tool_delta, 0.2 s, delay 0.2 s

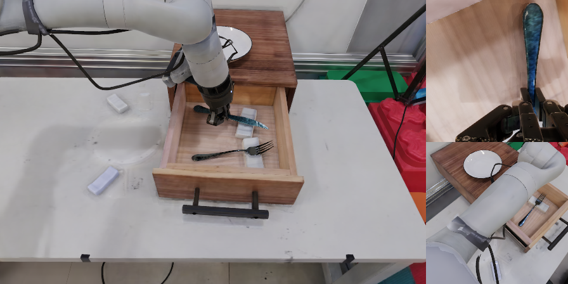R 41 563 565, 20 93 32, 36 -37 85, 11. Camera 622, 1 77 64, 100 -1 0

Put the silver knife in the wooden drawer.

R501498505500500500489
